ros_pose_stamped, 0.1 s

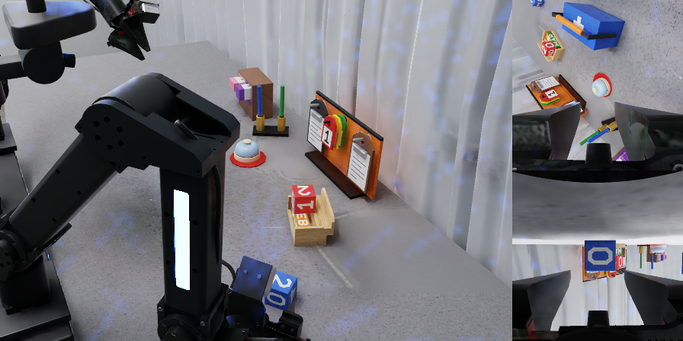R 310 -366 42, 79 55 -28, -57 82 1, 63. L 342 259 236, 31 -65 -70, -20 67 -71, 35. Camera 23 -833 611, 41 74 -53, 87 -49 0
right_pose: {position: {x: 0.3102, y: -0.3661, z: 0.0417}, orientation: {x: -0.238, y: 0.763, z: 0.182, w: 0.572}}
right_gripper: {position: 0.0626}
left_pose: {position: {x: 0.3421, y: 0.2592, z: 0.2357}, orientation: {x: -0.152, y: 0.909, z: -0.374, w: 0.106}}
left_gripper: {position: 0.0349}

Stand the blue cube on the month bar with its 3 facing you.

right_pose: {position: {x: 0.3094, y: -0.3635, z: 0.0375}, orientation: {x: -0.239, y: 0.755, z: 0.188, w: 0.581}}
right_gripper: {position: 0.0639}
left_pose: {position: {x: 0.3421, y: 0.2592, z: 0.2356}, orientation: {x: -0.152, y: 0.909, z: -0.374, w: 0.106}}
left_gripper: {position: 0.0355}
